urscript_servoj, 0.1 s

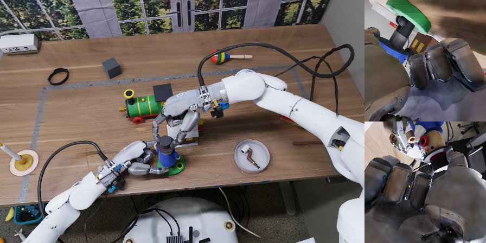R joints -12 -47 -64 -81 12 51 42, 385 -3 183, -59 40 -70, -57 -82 1, 31, tips -45 -149 226, -42 -189 227, -17 -148 123, 4 -150 118, 19 -160 112. L joints 49 36 39 -64 10 -58 1, 385 2 53, -26 -87 -42, 96 -30 1, 54, tips -74 129 225, -76 197 225, -34 144 125, -13 145 122, 3 153 113. Camera 44 12 879, 50 -9 -86, -17 -98 0
servoj([-0.2073, -0.8128, -1.1090, -1.4142, 0.2163, 0.8877, 0.7383]) # right
rq_move(173) # right
set_thumb([-0.045, -0.149, 0.226]) # right
set_index([-0.042, -0.189, 0.227]) # right
set_middle([-0.017, -0.148, 0.123]) # right
set_ring([0.004, -0.150, 0.118]) # right
set_little([0.019, -0.160, 0.112]) # right
servoj([0.8581, 0.6203, 0.6816, -1.1086, 0.1685, -1.0145, 0.0101]) # left
rq_move(107) # left
set_thumb([-0.074, 0.129, 0.225]) # left
set_index([-0.076, 0.197, 0.225]) # left
set_middle([-0.034, 0.144, 0.125]) # left
set_ring([-0.013, 0.145, 0.122]) # left
set_little([0.003, 0.153, 0.113]) # left

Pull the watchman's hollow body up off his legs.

servoj([-0.2028, -0.8094, -1.1081, -1.4046, 0.2206, 0.8923, 0.7455]) # right
rq_move(255) # right
servoj([0.8617, 0.6250, 0.6829, -1.1143, 0.1684, -1.0013, 0.0049]) # left
rq_move(224) # left
